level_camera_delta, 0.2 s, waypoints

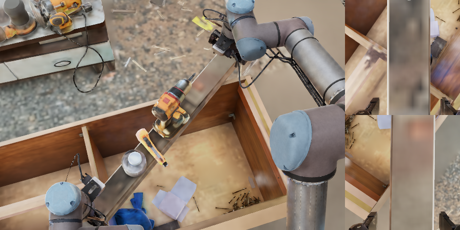R 194 1140 747, 0 100 4, -79 -3 62, 87. L -252 1161 198, 0 100 5, 78 3 -63, 87. Camera 1641, 0 91 42, 100 0 0

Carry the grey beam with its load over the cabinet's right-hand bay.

R498503503500500500500 L500504500500500500500
